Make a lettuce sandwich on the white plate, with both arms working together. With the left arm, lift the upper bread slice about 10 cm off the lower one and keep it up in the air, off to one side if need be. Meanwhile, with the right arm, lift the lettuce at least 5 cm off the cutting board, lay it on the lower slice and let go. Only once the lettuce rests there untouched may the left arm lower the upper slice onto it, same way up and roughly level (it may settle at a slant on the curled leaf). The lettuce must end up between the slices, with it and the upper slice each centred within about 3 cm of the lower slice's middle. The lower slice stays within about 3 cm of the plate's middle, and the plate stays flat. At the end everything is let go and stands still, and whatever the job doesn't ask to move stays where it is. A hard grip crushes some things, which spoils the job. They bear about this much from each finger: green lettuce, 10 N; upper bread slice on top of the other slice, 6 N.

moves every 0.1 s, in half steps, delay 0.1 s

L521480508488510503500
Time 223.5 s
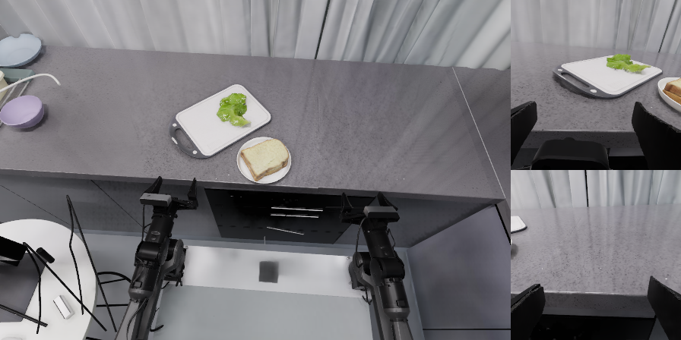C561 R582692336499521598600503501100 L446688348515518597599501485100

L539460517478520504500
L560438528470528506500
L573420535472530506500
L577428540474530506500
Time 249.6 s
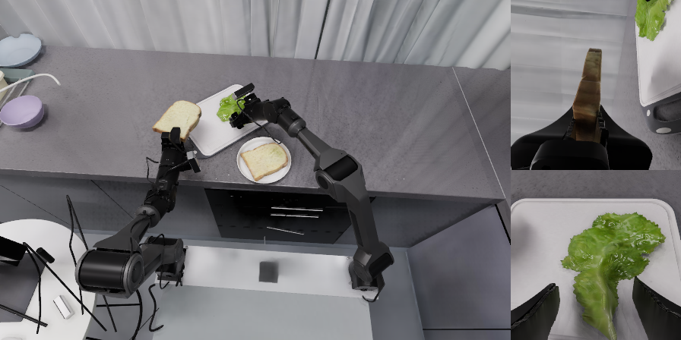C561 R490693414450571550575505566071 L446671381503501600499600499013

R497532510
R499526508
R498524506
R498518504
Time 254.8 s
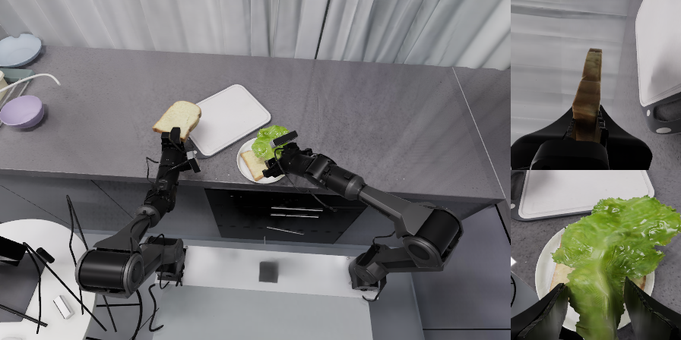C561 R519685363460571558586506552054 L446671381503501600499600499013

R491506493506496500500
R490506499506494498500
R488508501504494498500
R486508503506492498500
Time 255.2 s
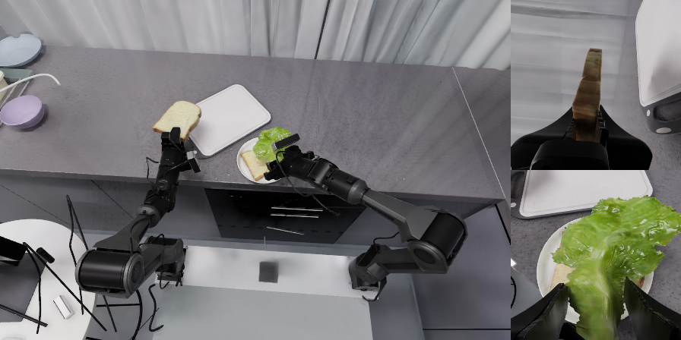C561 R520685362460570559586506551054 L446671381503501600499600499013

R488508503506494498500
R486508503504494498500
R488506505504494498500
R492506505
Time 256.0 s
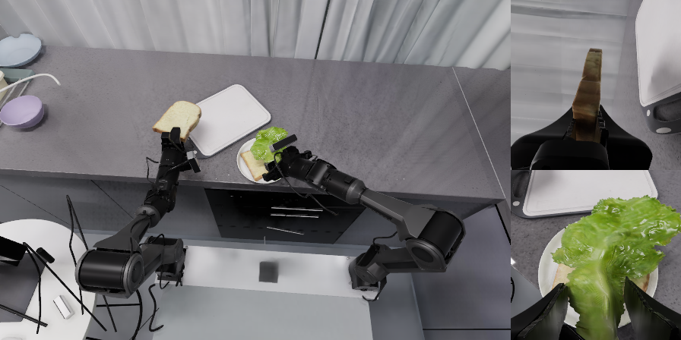C561 R518686362459569559584504553054 L446671381503501600499600499013

hold
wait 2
R496516502
R490532505
R488542505
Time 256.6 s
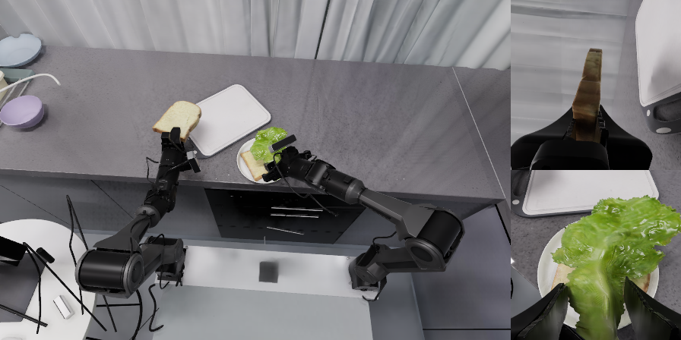C561 R518687362459569560584503554054 L446671381503501600499600499013

R488544505498498500500
R492534503
R496528500
R500522500
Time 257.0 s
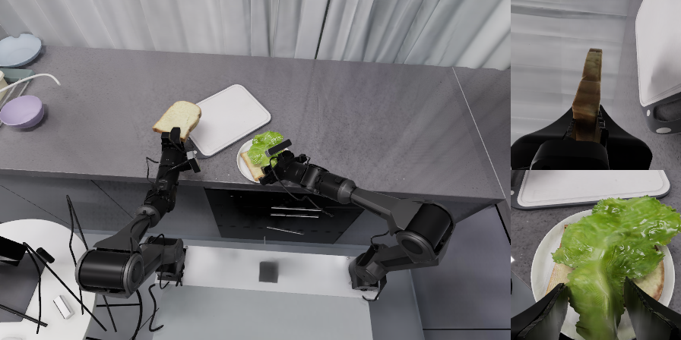C561 R516693363458569559583503555054 L446671381503501600499600499013

R502520500
R502514500500502500518
R504508498500502500518
R504504498498502500510
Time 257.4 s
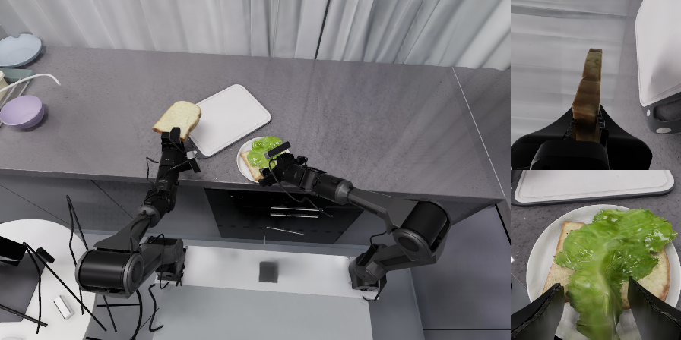C561 R515695363458569559583503555066 L446671381503501600499600499013

R506504498
R506504498
R506504498
R506482498 L529500492500510500500
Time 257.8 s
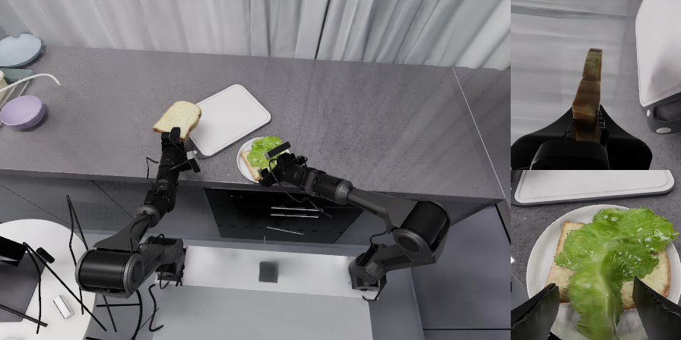C561 R515696363458569559583504555071 L446671381503501600499600499013

R506460498 L559500483500522500500
R506454498 L561500483500522500500
R508438497 L566500477500524498500
R512430497 L578502474500528500500
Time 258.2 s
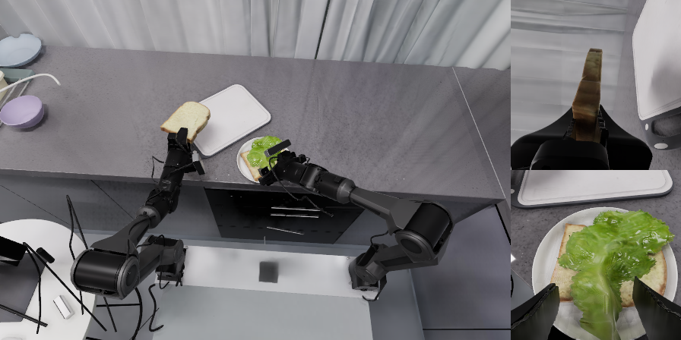C561 R515692363459570558583504555071 L453671379512501599498600499013

R512438497 L564504477500524500500
R537450489504502502500 L562504477500524500500
R563460481504504502500 L566504475500526498500
R569468481504504502500 L566502475500524498500
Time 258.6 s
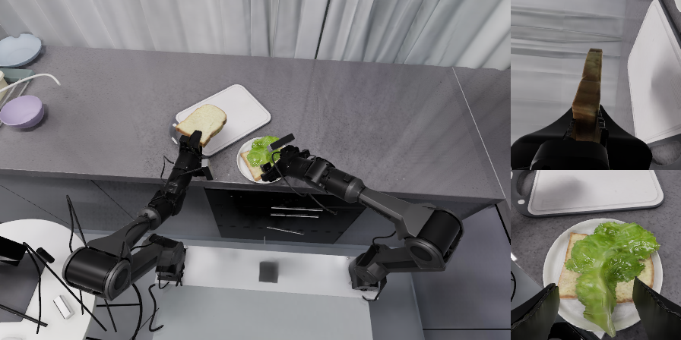C561 R520683361458569559583503555071 L465671376527501596498600499013

R575480478504504500500 L568502475500526498500
R580490476504506500500 L568502477500526500500
R580494476504506500500 L567500479500524498500
R582496476504508500500 L573496478502526498500
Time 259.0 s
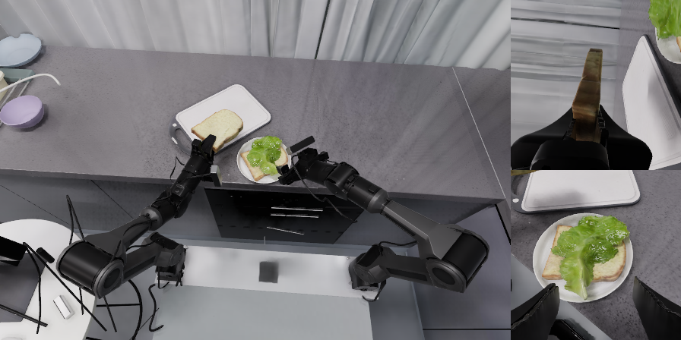C561 R532680357459567562585502553071 L476672372540503591497600498013

R582496476504508500500 L575490478504526498500
R578498476502508500500 L571488481504524496500
R578498474502510500500 L573488478504524496500
R576500474502512500500 L571488479504522496500
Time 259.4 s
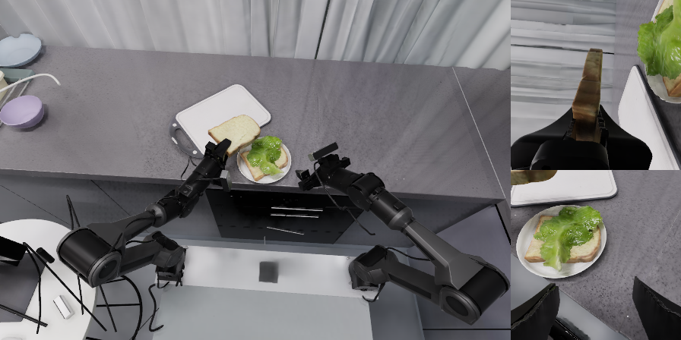C561 R544679353462566565586500550071 L486673369551503586497600498013

R570502477502512500500 L567486481504520496500
R547504486500508500500 L545486487504514496500
R537504489498508502500 L537486489504512496500
R533504489496508502500 L533486489504510496500
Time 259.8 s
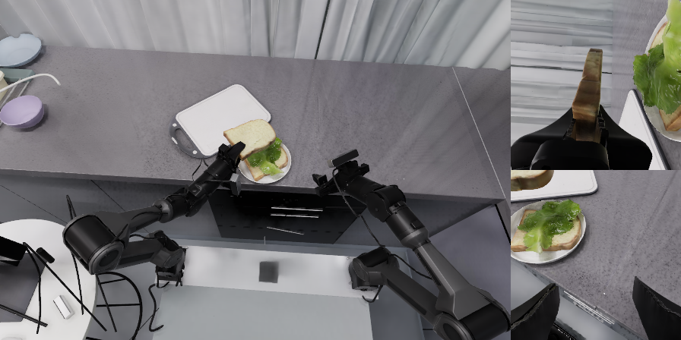C561 R556678349466564569589498545071 L496673366560503580497600498013

R533506489496508502500 L535486487504510496500
R527506492496508502500 L531484488504510496500
R520508494496506502500 L525484490504508496500
R516508497496506504500 L519484493504506496500
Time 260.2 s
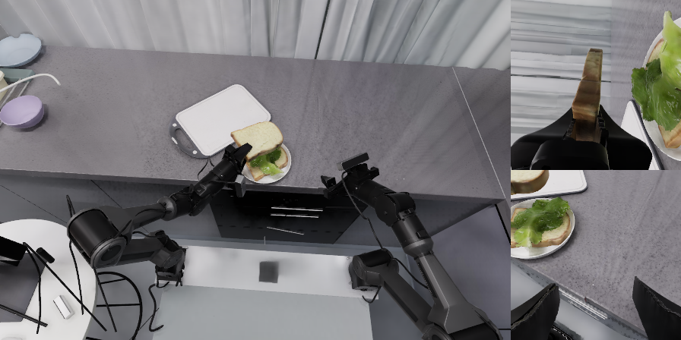C561 R561677347469563571591497542071 L500673365564504577496600498013

R514508497496506504500 L519486493504506496500
R512506497494504504500 L519486493504506496500
R512506497494504504500 L519484493504506496500
R508508497494504504500 L517482493504506494500
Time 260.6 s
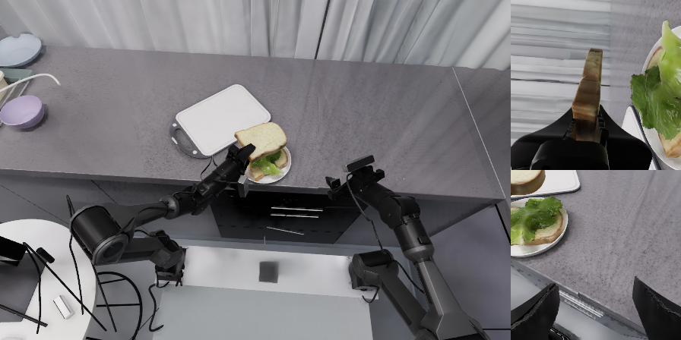C561 R564677346472563573592496539071 L503673364566504575496600498013

R502506500494502506500 L512482493504504494500
R498508502494502506500 L508484493504504494500
R494508502494500506500 L506484494504502496500
R494508502494500506500 L506484494504502496500
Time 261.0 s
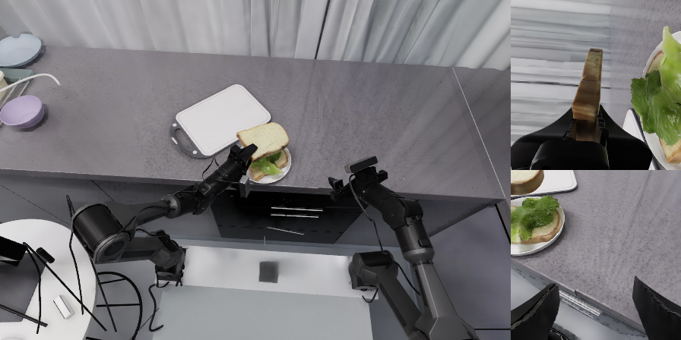C561 R565677345473562573592495539071 L504673364566504575496600498013

R494508504494502506500 L506484494504502496500
R494508504492502507500 L502486496
R494508502494502506500 L500488498
R494504502496500504500 L498492500
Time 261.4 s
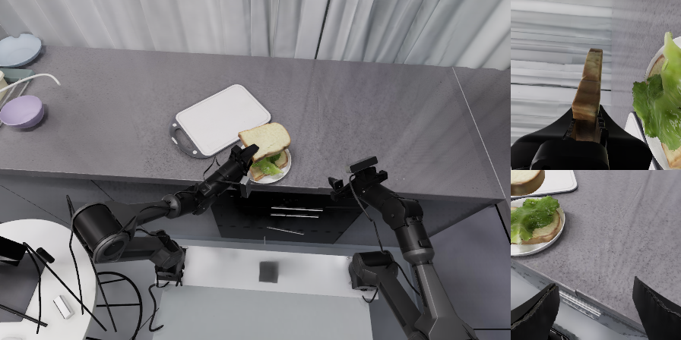C561 R565677345472562573592496538071 L505672364567503574497600499013

R496504502 L498492500
R498504502 L498494500
hold
hold
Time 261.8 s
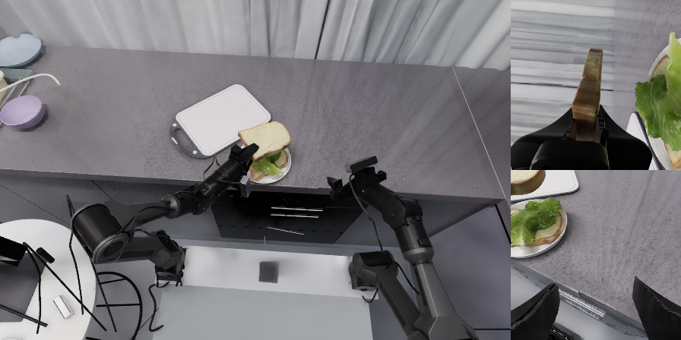C561 R564677345471562573592499538071 L505671364567502574498600500013

hold
hold
hold
hold
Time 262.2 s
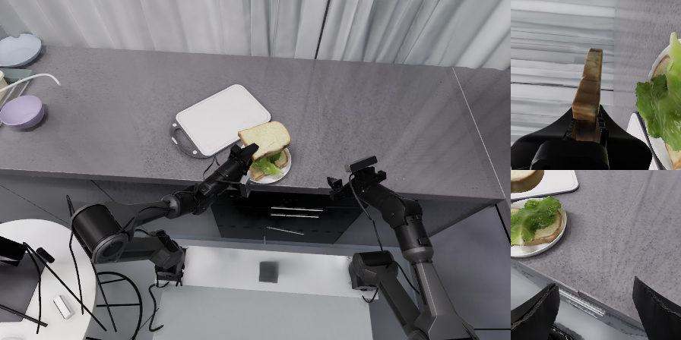C561 R565677345471563572592498538071 L505671364567501574498600500013

hold
L502520502498500502500
L506542506496500504500
L509560507494500504500
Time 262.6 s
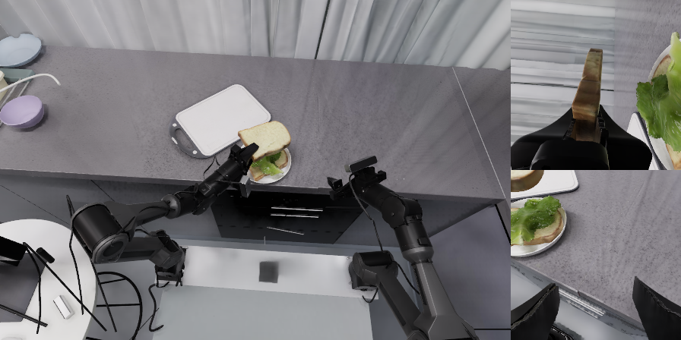C561 R565677345471563572592498538071 L505671364567501574498600500013

L509574507492502507500
L508576505491502509500
L506574504491502509500
L504556504485500513520
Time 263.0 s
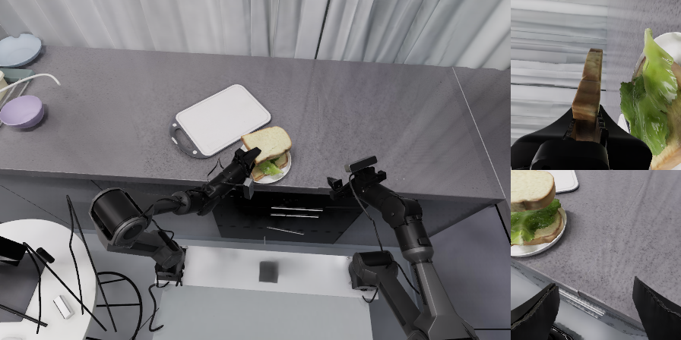C561 R565677345471563572592498538071 L507680366567505574496600498013

L502540502481500517520
L504530502474500524526
L504524502470500526516
L504524504466500531521
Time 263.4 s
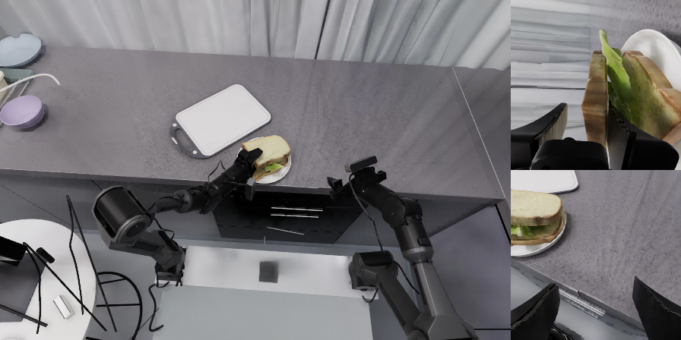C561 R565677345471563572592498538071 L507685366566517573487598489043

L504526504462500531514
L500526500462498533513
L494522496462498533507
L481520483474498526500
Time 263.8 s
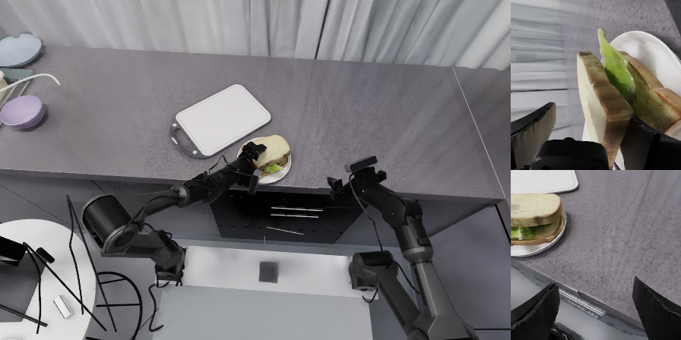C561 R565677345471563572592498538071 L509687367561540568472592472063

L470518474483498515500
L463516467493500509500
L461516463494500506500
L452506453498500502500
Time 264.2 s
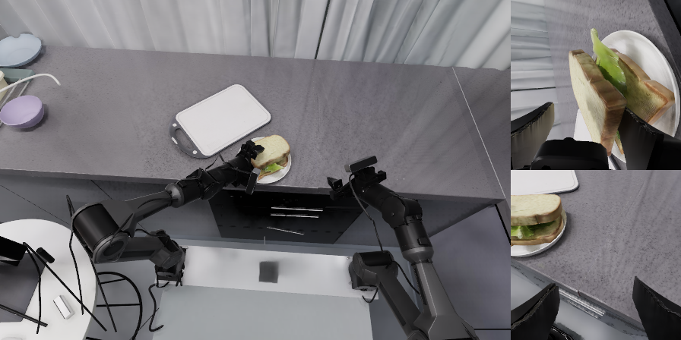C561 R565677345471563572592498538071 L505685364559547566467588466065

L446490448504500498500
L444476444508502493500
L444470444509502491500
L463490461
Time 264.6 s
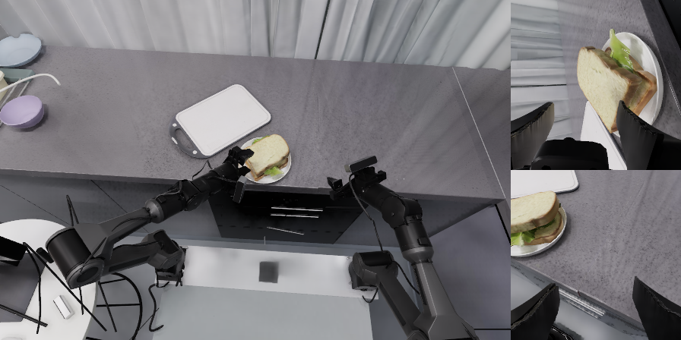C561 R565677345471563572592498538071 L497677356562537569475593473065

L480512479
L493530492495500508500
L496536496493500509500
L498534496493500509500
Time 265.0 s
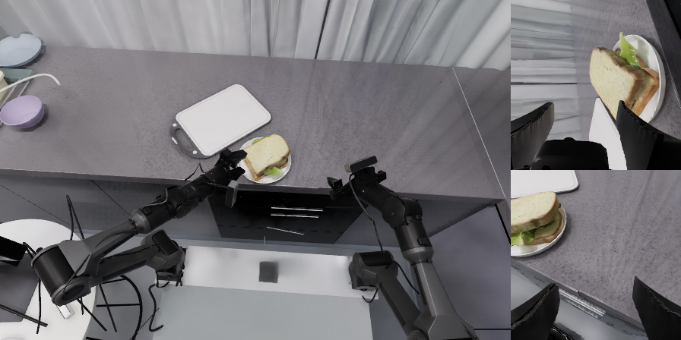C561 R565677345471563572592498538071 L494674354563534570477594475065

L498532496493502509500
L500526498495500508500
L500520498494500506500
L500514500
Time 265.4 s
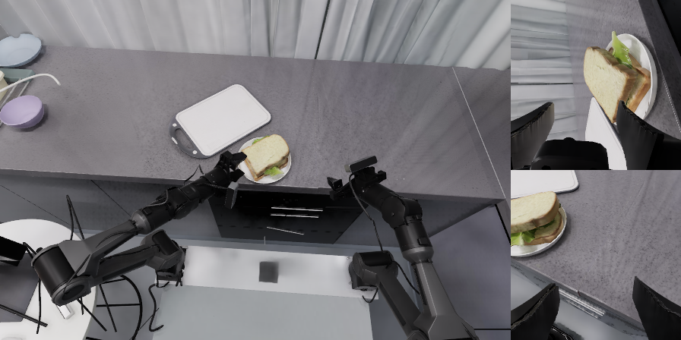C561 R565677345471563572592498538071 L494677353562537569475593474065

L500510500
L500506500
hold
hold
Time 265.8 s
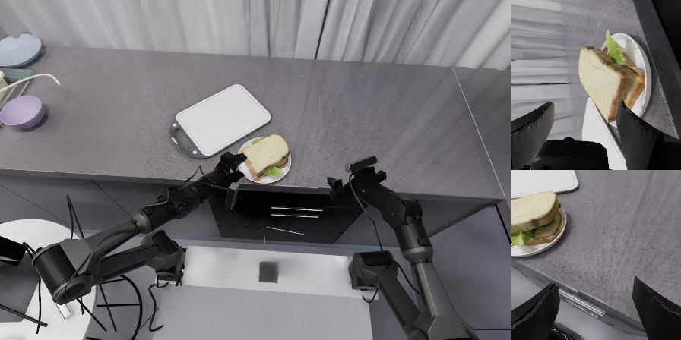C561 R565677345471563572592498538071 L494678353562538569473592473065

hold
hold
hold
hold
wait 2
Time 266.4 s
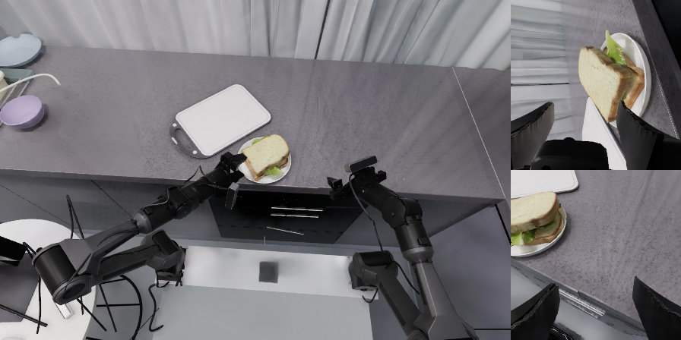C561 R565677345471563572592498538071 L494678353562538569473592473065

hold
hold
hold
hold
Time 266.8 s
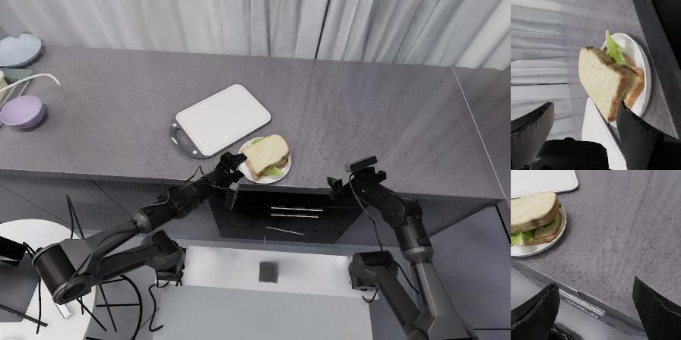C561 R565677345471563572592498538071 L494678353562538569473592473065

hold
hold
hold
hold
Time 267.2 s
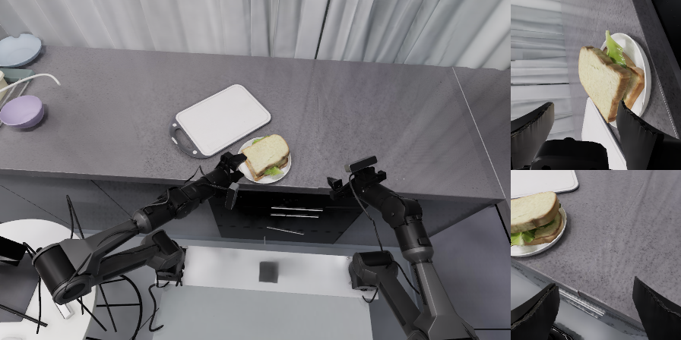C561 R565677345471563572592498538071 L494678353562538569473592473065

done
